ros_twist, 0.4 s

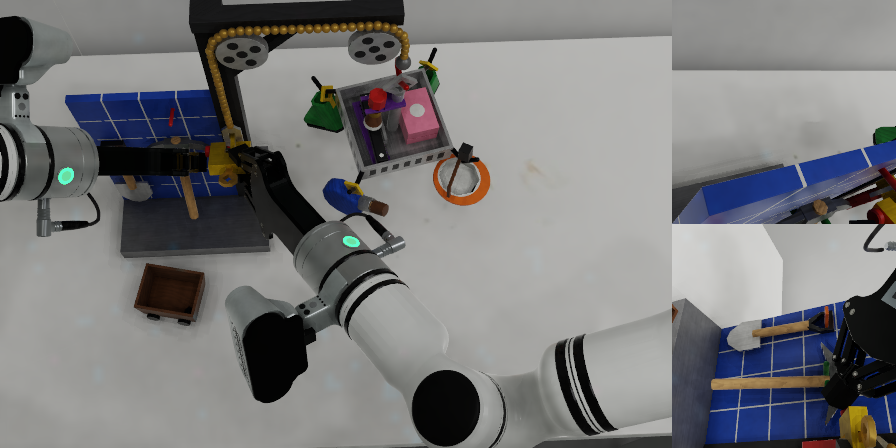R 436 120 170, 80 49 -35, 40 0 92, 12. L 447 166 158, 35 -58 -74, -33 -81 48, 0. Camera 102 53 794, 39 -2 -92, -6 -100 0

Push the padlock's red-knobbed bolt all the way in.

right_twist: {linear: {x: -0.001, y: 0.000, z: -0.001}, angular: {x: 0.00, y: 0.00, z: 0.00}}
right_gripper: {position: 0.000}
left_twist: {linear: {x: 0.001, y: 0.006, z: 0.003}, angular: {x: 0.00, y: 0.00, z: 0.00}}
left_gripper: {position: 0.000}
